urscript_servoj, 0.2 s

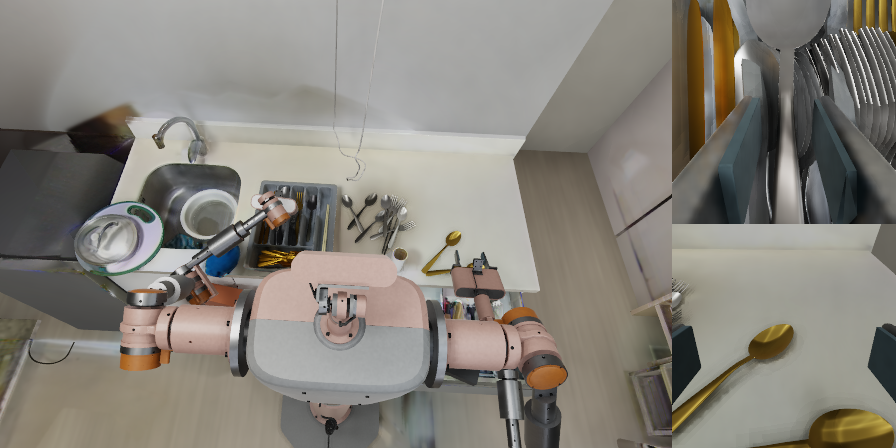R joints 61 -74 -79 -120 19 23 -1, 377 -423 118, 94 -2 -34, -2 -100 2, 78. L joints -114 -82 142 -100 -4 93 -47, 553 226 58, 42 1 -91, -7 -100 -4, 23. Camera -189 10 1293, 49 1 -87, 5 -100 2
servoj([1.0654, -1.2866, -1.3818, -2.0911, 0.3291, 0.3975, -0.0092]) # right
rq_move(0) # right
servoj([-1.9886, -1.4376, 2.4719, -1.7410, -0.0656, 1.6312, -0.8278]) # left
rq_move(180) # left

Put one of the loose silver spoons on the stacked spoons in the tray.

servoj([1.0651, -1.2816, -1.3816, -2.0844, 0.3323, 0.3925, -0.0078]) # right
servoj([-1.9880, -1.4376, 2.4719, -1.7409, -0.0651, 1.6299, -0.8278]) # left
rq_move(151) # left
